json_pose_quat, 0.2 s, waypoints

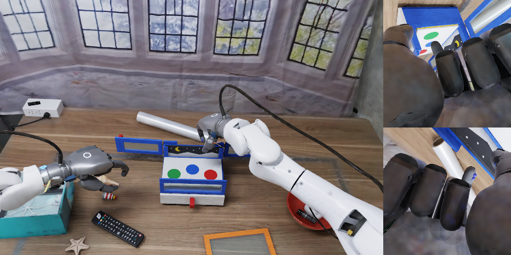R 683 -33 154, 13 2 -99, -99 -7 -13, 26, tips -47 -143 236, -44 -178 235, -17 -140 136, 2 -141 135, 18 -144 125. L 537 220 151, 24 -34 -91, 81 -45 38, 31, tips -61 144 228, -59 184 227, -28 144 137, -6 148 132, 11 151 128. Camera -40 31 918, 72 -2 -69, 0 -100 3
{"right": {"position": [0.683, -0.033, 0.154], "rotation": [0.052, -0.732, 0.678, -0.040], "gripper": 0.026, "thumb": [-0.047, -0.143, 0.236], "index": [-0.044, -0.178, 0.235], "middle": [-0.017, -0.140, 0.136], "ring": [0.002, -0.141, 0.135], "little": [0.018, -0.144, 0.125]}, "left": {"position": [0.537, 0.220, 0.151], "rotation": [0.212, 0.850, 0.482, 0.019], "gripper": 0.031, "thumb": [-0.061, 0.144, 0.228], "index": [-0.059, 0.184, 0.227], "middle": [-0.028, 0.144, 0.137], "ring": [-0.006, 0.148, 0.132], "little": [0.011, 0.151, 0.128]}}

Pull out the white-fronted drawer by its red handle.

{"right": {"position": [0.660, -0.029, 0.157], "rotation": [0.051, -0.777, 0.622, -0.080], "gripper": 0.028, "index": [-0.044, -0.177, 0.234]}, "left": {"rotation": [0.211, 0.850, 0.482, 0.019], "gripper": 0.033, "index": [-0.059, 0.183, 0.227], "little": [0.011, 0.152, 0.128]}}
